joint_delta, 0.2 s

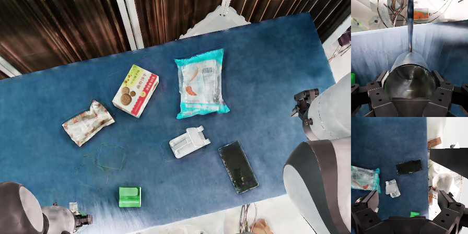R joints -1 -40 0 -153 0 113 46, 335 -256 517, 1 1 -100, -100 4 -1, 85. L joints 10 42 6 -161 10 203 144, 279 319 88, 0 0 -100, 9 100 0, 62. Camera 252 17 1245, 23 -5 -97, -21 -98 0

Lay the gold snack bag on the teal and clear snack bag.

L505504489501480502431460
